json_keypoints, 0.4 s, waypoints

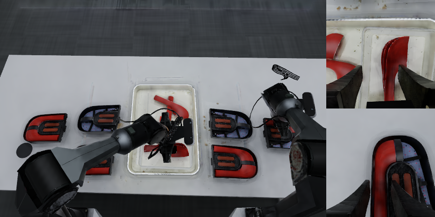R 319 -417 89, 2 -49 -87, -100 6 -6, 31. L 251 -22 90, 19 -28 -94, -98 -2 -19, 54. Camera 1 -2 856, 43 1 -90, 0 -100 -2
{"right": {"points": [316.3, -358.8, 194.0, 344.9, -418.6, 90.7, 293.7, -415.5, 87.5]}, "left": {"points": [228.8, 10.9, 203.2, 214.6, -22.9, 83.0, 287.5, -21.3, 97.0]}}

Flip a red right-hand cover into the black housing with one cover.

{"right": {"points": [316.3, -358.8, 194.0, 345.1, -418.6, 90.7, 293.5, -415.5, 87.5]}, "left": {"points": [191.1, 17.0, 189.4, 178.9, -16.4, 68.8, 252.4, -16.1, 84.7]}}
